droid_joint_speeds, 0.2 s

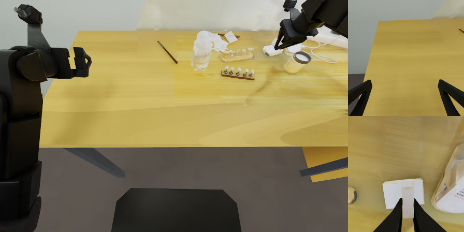R joints -74 41 79 -54 -80 -1 67, 730 -357 33, 27 6 -96, 21 -98 0, 14. L joints 13 -27 1 119 24 11 -75, 563 310 95, 82 0 -58, 0 -100 0, 99. Torso joints 140. Base. Camera 221 24 386, 51 0 -86, 1 -100 1

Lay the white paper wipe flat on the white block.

[0.00, 0.00, 0.00, 0.00, 0.01, -0.05, 0.00, 0.82, 0.00, 0.00, 0.00, 0.00, 0.00, 0.00, 0.00, 0.01, 0.000, 0.000, 0.000, 0.00]
